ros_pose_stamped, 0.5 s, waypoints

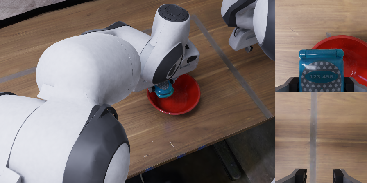R 477 -561 138, -1 -2 -100, 1 -100 1, 36. L 483 -248 104, 2 3 -100, 4 -100 -3, 52. Camera 22 29 883, 50 -22 -84, -40 -92 0
right_pose: {position: {x: 0.4768, y: -0.5605, z: 0.1382}, orientation: {x: 1.000, y: 0.005, z: -0.006, w: 0.007}}
right_gripper: {position: 0.0357}
left_pose: {position: {x: 0.4831, y: -0.2479, z: 0.1039}, orientation: {x: -1.000, y: -0.021, z: -0.011, w: 0.013}}
left_gripper: {position: 0.0519}

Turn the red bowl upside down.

right_pose: {position: {x: 0.4782, y: -0.3491, z: 0.1294}, orientation: {x: 0.991, y: -0.018, z: -0.005, w: 0.134}}
right_gripper: {position: 0.0364}
left_pose: {position: {x: 0.5096, y: -0.0526, z: 0.1192}, orientation: {x: -1.000, y: -0.010, z: 0.000, w: 0.000}}
left_gripper: {position: 0.0468}
